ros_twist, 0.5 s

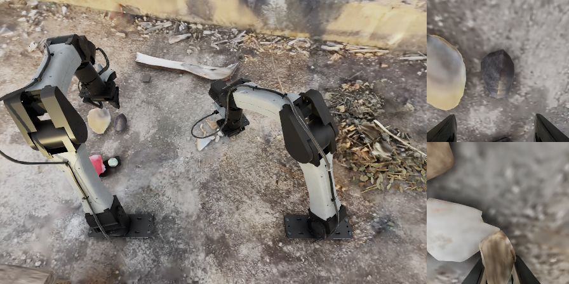R 330 -53 13, -2 -1 -100, 48 -88 0, 20. L 397 394 118, -1 1 -100, 0 -100 -1, 59. Camera -70 0 733, 46 2 -89, 1 -100 -2

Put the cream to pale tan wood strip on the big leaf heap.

right_twist: {linear: {x: 0.001, y: -0.031, z: 0.090}, angular: {x: -0.01, y: 0.00, z: -0.02}}
right_gripper: {position: 0.012}
left_twist: {linear: {x: 0.000, y: 0.000, z: -0.001}, angular: {x: 0.00, y: 0.00, z: 0.00}}
left_gripper: {position: 0.059}
